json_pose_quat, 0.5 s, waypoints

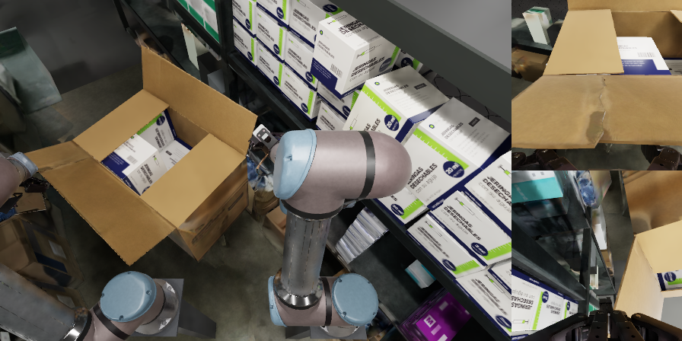R 553 -50 136, 79 34 -51, -39 92 0, 1. L 418 720 55, 51 -39 -77, -61 -79 0, 88. Camera -114 -37 990, 52 1 -85, 1 -100 0
{"right": {"position": [0.553, -0.050, 0.136], "rotation": [0.486, -0.175, 0.851, 0.099], "gripper": 0.001}, "left": {"position": [0.418, 0.720, 0.055], "rotation": [0.111, 0.890, -0.302, 0.324], "gripper": 0.088}}

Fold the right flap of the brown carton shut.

{"right": {"position": [0.581, -0.049, 0.125], "rotation": [0.492, -0.170, 0.848, 0.098], "gripper": 0.000}, "left": {"position": [0.437, 0.707, 0.090], "rotation": [0.110, 0.889, -0.303, 0.325]}}
